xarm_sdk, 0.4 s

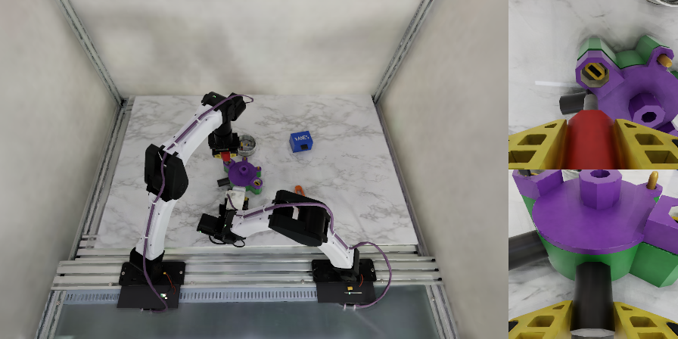R 251 37 25, 89 -14 -43, -15 -99 0, 26. L 371 79 119, -4 0 -100, 8 -100 0, 30. Camera -171 -4 943, 51 -2 -86, -1 -100 1
right.set_servo_cartesian([250.5, 36.9, 24.8, 179.4, -64.3, -8.0])
right.set_gripper_position(237)
left.set_servo_cartesian([371.1, 79.2, 119.4, -180.0, 2.1, 4.6])
left.set_gripper_position(272)

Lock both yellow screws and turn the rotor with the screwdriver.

right.set_servo_cartesian([250.4, 36.7, 24.8, 179.4, -64.3, -8.0])
right.set_gripper_position(0)
left.set_servo_cartesian([374.4, 77.7, 102.5, -178.8, 3.7, 4.6])
left.set_gripper_position(0)
